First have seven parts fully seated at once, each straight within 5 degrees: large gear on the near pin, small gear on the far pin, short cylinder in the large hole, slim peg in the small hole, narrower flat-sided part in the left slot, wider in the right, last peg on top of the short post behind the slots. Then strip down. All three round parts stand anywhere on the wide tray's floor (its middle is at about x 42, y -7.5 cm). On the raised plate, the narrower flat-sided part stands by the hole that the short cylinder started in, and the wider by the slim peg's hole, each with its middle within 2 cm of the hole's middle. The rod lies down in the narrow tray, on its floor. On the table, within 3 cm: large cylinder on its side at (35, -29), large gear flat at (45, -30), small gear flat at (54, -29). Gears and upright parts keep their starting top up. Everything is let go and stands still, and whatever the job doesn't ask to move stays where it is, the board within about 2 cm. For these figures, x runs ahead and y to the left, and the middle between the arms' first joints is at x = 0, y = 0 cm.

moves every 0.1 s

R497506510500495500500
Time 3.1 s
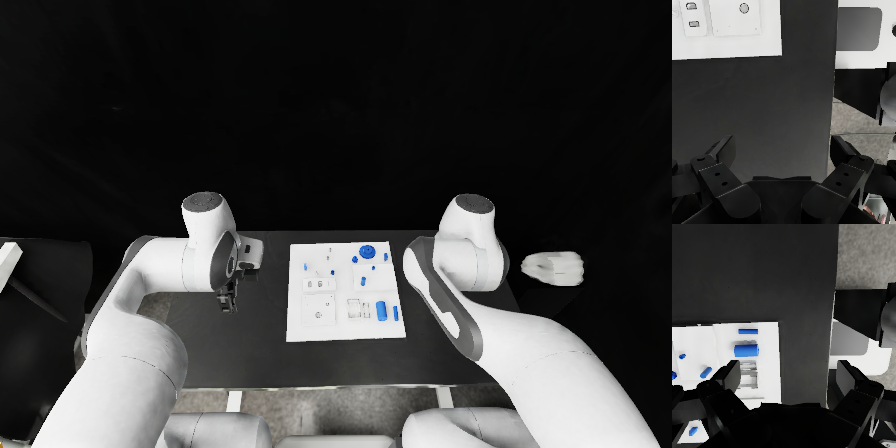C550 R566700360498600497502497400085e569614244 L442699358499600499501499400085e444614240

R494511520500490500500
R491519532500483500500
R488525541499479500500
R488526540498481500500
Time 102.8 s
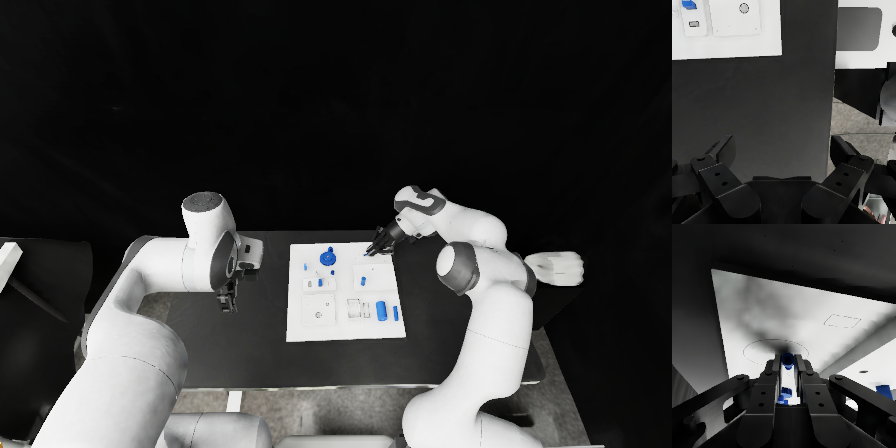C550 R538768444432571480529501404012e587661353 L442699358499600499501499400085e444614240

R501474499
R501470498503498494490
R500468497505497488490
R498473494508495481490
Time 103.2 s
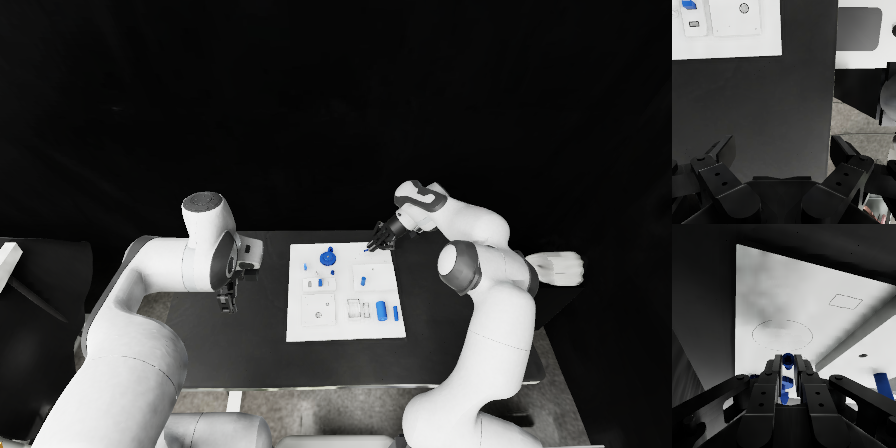C550 R539762445435573481532503405012e586658352 L442699358499600499501499400085e444614240

R495479491510495477490
R494486489512495474490
R496491487512495473490
R500493486512496473490
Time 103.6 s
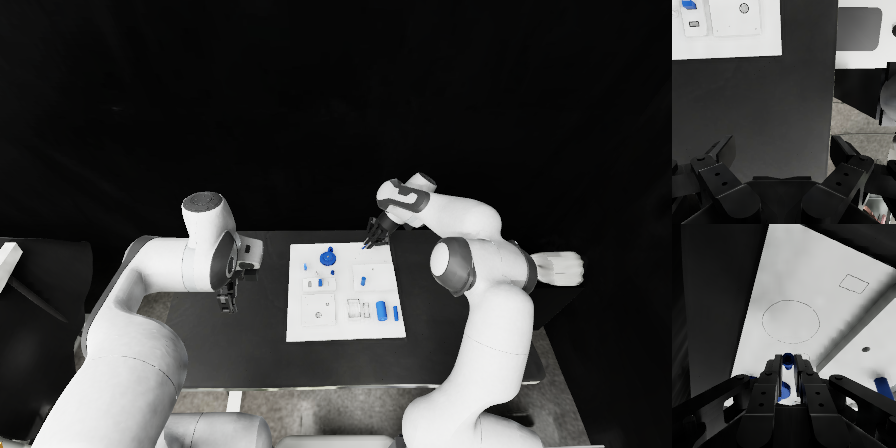C550 R535759445452587487541508409012e579648348 L442699358499600499501499400085e444614240

R503493486513496473490
R504492487513497474490
R504491488514497474490
R503490488514496475490
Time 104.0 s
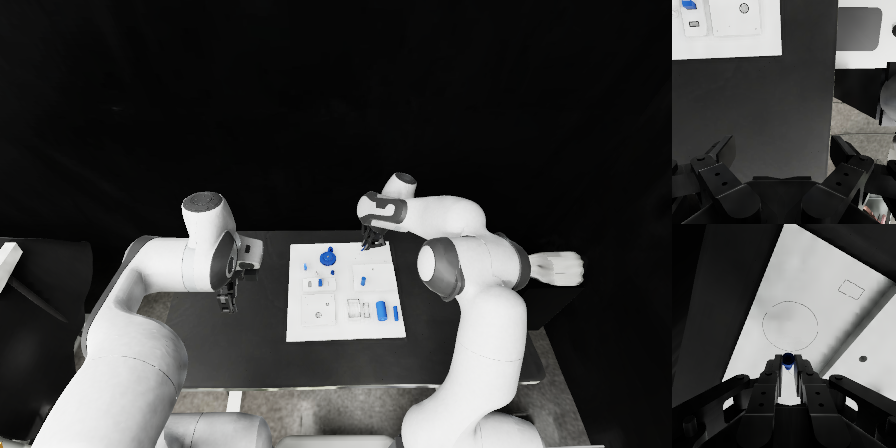C550 R534759444475597497549510414012e570640344 L442699358499600499501499400085e444614240

R503490489514496475490
R503489489515496476490
R502488490515497477490
R502487490515496477490
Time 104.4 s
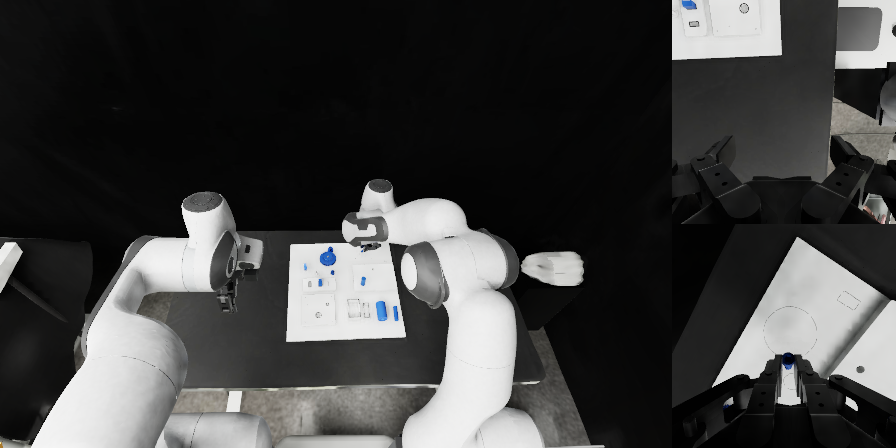C550 R533759443495600508557509419012e562636341 L442699358499600499501499400085e444614240

R501487490515496478490
R501486491515496479490
R500486491516496479490
R499487491516496480490
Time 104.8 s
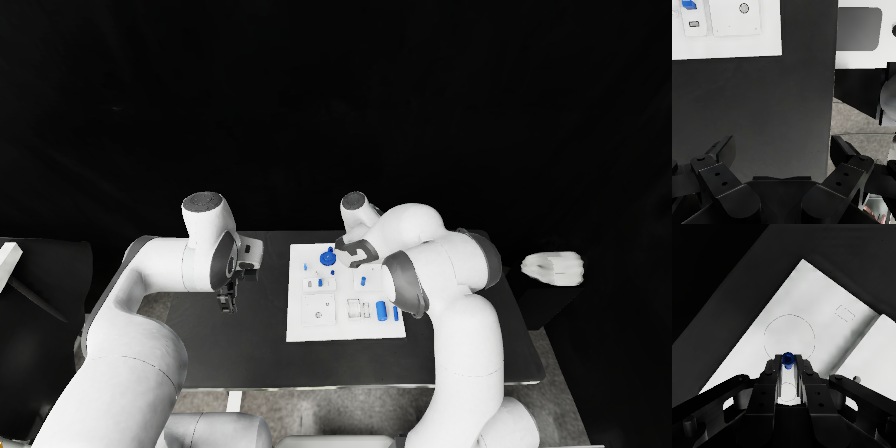C550 R532759442518596522565505424012e551634337 L442699358499600499501499400085e444614240

R498488491516495481490
R497490491515495481490
R497493492515495482490
R497499494512497487490
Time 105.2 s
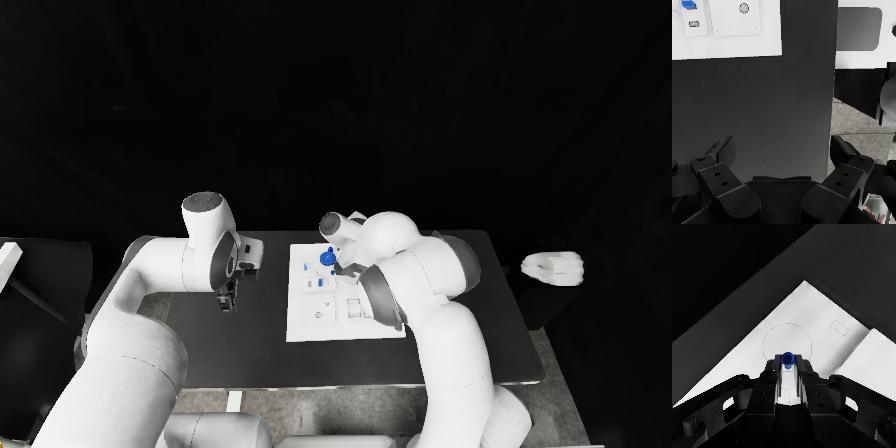C550 R531758440538584539572500431012e540634332 L442699358499600499501499400085e444614240

R498505496509498492490
R500508499507500496490
R503508501506500498490
R503504502505501499490
